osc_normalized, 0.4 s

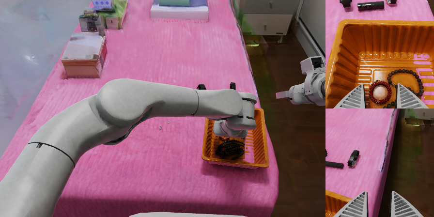R 712 -358 153, 70 12 -71, 18 -98 1, 36. L 632 -160 35, 53 -5 -85, -10 -100 0, 50. Camera -57 21 805, 72 5 -69, 5 -100 -2

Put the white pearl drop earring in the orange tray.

[0.000, 0.000, 0.000, 0.000, 0.000, 0.000, 0.37, 0.008, 0.038, 0.292, 0.021, 0.026, -0.084, 0.14]
